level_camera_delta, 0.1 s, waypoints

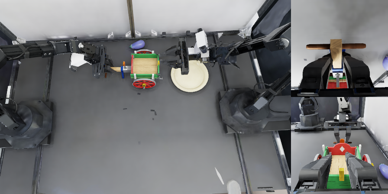R 63 647 374, -100 4 -2, -2 1 100, 24. L -153 756 377, 46 89 -1, 1 0 100, 15. Camera 810, -1 95 31, 100 1 0

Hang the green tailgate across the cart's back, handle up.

R499496504500500501501 L500501500500501500485
